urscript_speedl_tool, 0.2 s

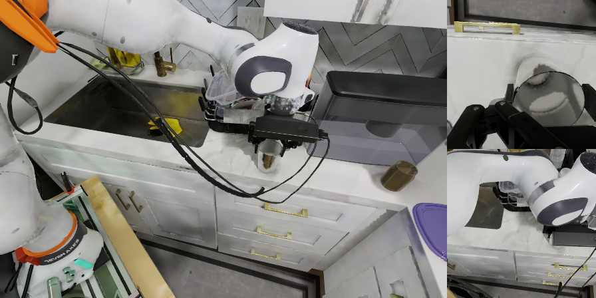R 138 482 433, -2 100 -3, -98 -1 18, 73. Camera 782, 0 73 68, 100 0 0

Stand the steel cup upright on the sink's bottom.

speedl(in_tool([0.001, -0.001, -0.002, -0.01, 0.02, 0.00]), a=5)
rq_move(161)
